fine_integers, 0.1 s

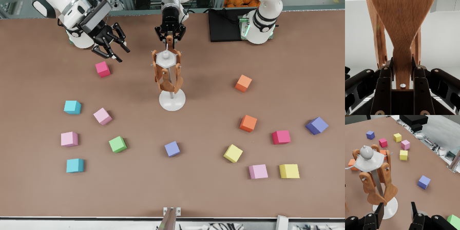R 391 -160 419, 39 59 -70, 86 -52 4, 49. L 297 14 344, 100 -2 0, 2 100 2, 27. Camera 849 48 1079, -31 -3 -95, 0 100 -3
39100,-15977,41881,-22695,-13056,-9759,4859,29675,1404,34409,320,15710,62,2658

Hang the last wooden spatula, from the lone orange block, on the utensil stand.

39118,-15996,41868,-22688,-13050,-9764,4792,30537,860,35115,536,15700,-548,25
